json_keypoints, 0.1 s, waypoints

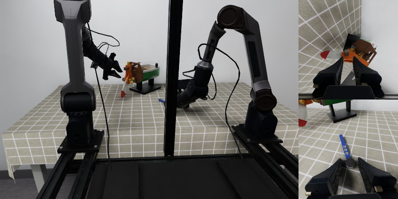R 249 -54 12, 75 22 -62, 27 -96 -1, 44. L 401 203 134, 48 -58 -66, 66 -26 71, 25. Camera -560 126 375, 92 -8 -37, -8 -100 0
{"right": {"points": [158.6, -79.9, 86.8, 240.0, -22.7, 12.4, 257.5, -84.6, 11.8]}, "left": {"points": [343.8, 272.8, 212.8, 416.1, 197.3, 149.7, 386.2, 209.1, 117.7]}}

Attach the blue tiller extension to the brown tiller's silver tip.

{"right": {"points": [157.6, -78.9, 87.5, 245.2, -44.2, 12.6, 250.6, -63.4, 12.6]}, "left": {"points": [344.5, 273.0, 212.6, 416.3, 197.1, 149.3, 386.4, 209.0, 117.4]}}
